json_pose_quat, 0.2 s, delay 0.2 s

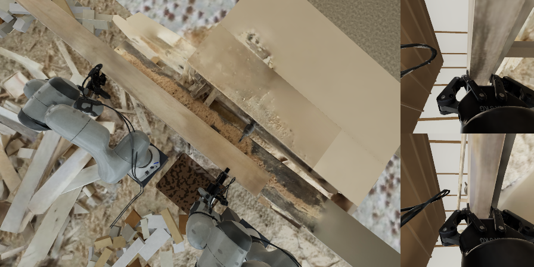R 242 -36 31, 100 6 -3, -3 0 -100, 53. L 248 987 26, 94 34 -4, -3 -3 -100, 53. Camera 196 127 1094, 11 9 -99, 63 -78 0
{"right": {"position": [0.242, -0.036, 0.031], "rotation": [0.507, -0.522, 0.492, -0.477], "gripper": 0.053}, "left": {"position": [0.248, 0.987, 0.026], "rotation": [0.564, -0.592, 0.410, -0.404], "gripper": 0.053}}

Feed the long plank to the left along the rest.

{"right": {"position": [0.244, -0.036, 0.030], "rotation": [0.515, -0.519, 0.485, -0.480], "gripper": 0.013}, "left": {"position": [0.246, 0.986, 0.031], "rotation": [0.576, -0.580, 0.406, -0.408], "gripper": 0.012}}
